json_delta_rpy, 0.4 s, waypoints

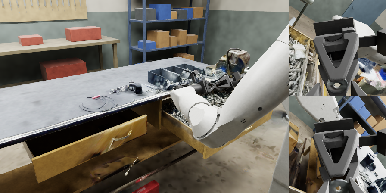R 504 -48 67, 16 99 0, 71 -12 69, 21. L 508 -31 65, -17 -99 0, -78 13 62, 33. Camera -175 888 479, 75 -52 -40, -57 -82 0

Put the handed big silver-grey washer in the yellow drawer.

{"right": {"position": {"x": -15.4, "y": -78.8, "z": -4.5}, "rotation": {"roll": -15.9, "pitch": 7.2, "yaw": -6.5}, "grip": 0.17}, "left": {"position": {"x": 43.7, "y": 75.3, "z": 5.2}, "rotation": {"roll": 16.5, "pitch": -8.8, "yaw": -9.1}, "grip": 0.37}}
